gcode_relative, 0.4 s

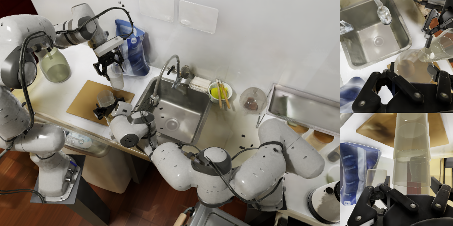R 291 277 162, 79 48 -38, -52 85 -1, 89. L 402 238 225, -34 -34 -88, -71 71 0, 76. Camera -428 -56 1222, 53 2 -85, 4 -100 0

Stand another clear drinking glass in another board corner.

T1 G91 G1 X0.5 Y0.3 Z-10.2
T2 G91 G1 X10.8 Y-3.7 Z-46.5 A0.1 B-0.1 C3.9 S36.4
